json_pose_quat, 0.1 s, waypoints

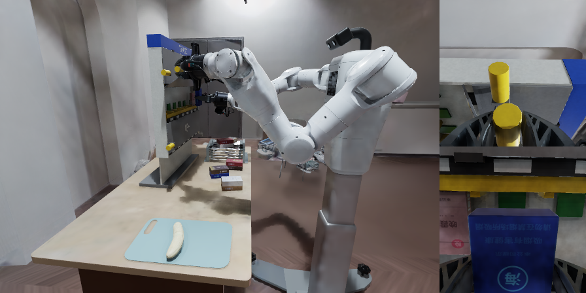R 642 -298 384, 100 1 8, -1 100 -1, 55. L 610 91 497, 87 -50 0, 0 0 100, 20. Camera 317 903 447, 17 -95 -27, -98 -17 0
{"right": {"position": [0.642, -0.298, 0.384], "rotation": [0.734, -0.006, 0.679, 0.002], "gripper": 0.055}, "left": {"position": [0.610, 0.091, 0.497], "rotation": [0.612, 0.613, 0.355, 0.353], "gripper": 0.020}}

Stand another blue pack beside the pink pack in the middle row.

{"right": {"position": [0.647, -0.298, 0.384], "rotation": [0.730, -0.004, 0.683, 0.003], "gripper": 0.048}, "left": {"position": [0.609, 0.091, 0.496], "rotation": [0.610, 0.613, 0.355, 0.354], "gripper": 0.016}}
